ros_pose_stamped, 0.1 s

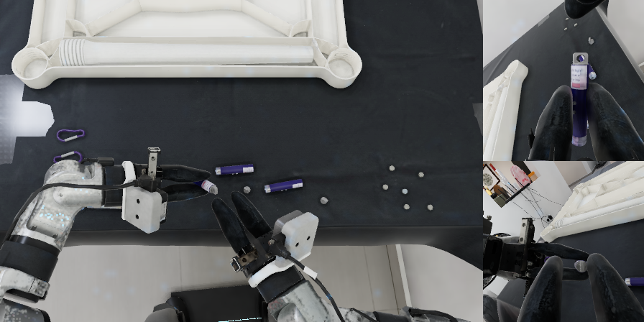R 247 -17 153, 89 44 -10, 33 -78 -53, 19. L 285 19 112, 1 -94 -35, -81 20 -56, 12. Camera 149 -8 719, 26 -5 -96, -11 -99 3
right_pose: {position: {x: 0.2467, y: -0.0170, z: 0.1530}, orientation: {x: -0.740, y: 0.037, z: -0.585, w: 0.329}}
right_gripper: {position: 0.0189}
left_pose: {position: {x: 0.2847, y: 0.0190, z: 0.1124}, orientation: {x: 0.374, y: -0.731, z: 0.511, w: 0.255}}
left_gripper: {position: 0.0117}

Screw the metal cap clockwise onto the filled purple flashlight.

right_pose: {position: {x: 0.2487, y: -0.0197, z: 0.1501}, orientation: {x: -0.740, y: 0.040, z: -0.589, w: 0.322}}
right_gripper: {position: 0.0194}
left_pose: {position: {x: 0.2847, y: 0.0191, z: 0.1124}, orientation: {x: 0.374, y: -0.731, z: 0.511, w: 0.255}}
left_gripper: {position: 0.0000}
